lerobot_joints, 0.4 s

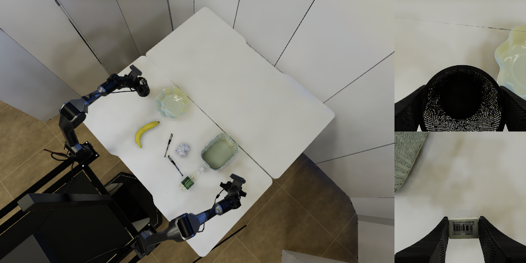R joints -18 136 -110 20 54 -52, 531 -396 61, 36 20 -91, 44 -90 -2, 32. L joints 8 112 -92 0 41 -1, 505 385 155, 51 8 -86, 16 -99 0, 82. Camera 332 -308 1364, 18 20 -96, 76 -65 1
{"right_j1.pos": -17.6, "right_j2.pos": 135.7, "right_j3.pos": -110.2, "right_j4.pos": 20.2, "right_j5.pos": 53.6, "right_j6.pos": -51.8, "right_grip.pos": 32, "left_j1.pos": 7.6, "left_j2.pos": 112.2, "left_j3.pos": -91.6, "left_j4.pos": 0.4, "left_j5.pos": 40.9, "left_j6.pos": -1.0, "left_grip.pos": 82}

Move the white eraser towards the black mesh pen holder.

{"right_j1.pos": -15.4, "right_j2.pos": 127.8, "right_j3.pos": -98.2, "right_j4.pos": 20.6, "right_j5.pos": 48.3, "right_j6.pos": -50.7, "right_grip.pos": 0, "left_j1.pos": 6.1, "left_j2.pos": 108.0, "left_j3.pos": -84.9, "left_j4.pos": 0.9, "left_j5.pos": 38.5, "left_j6.pos": -1.4, "left_grip.pos": 42}
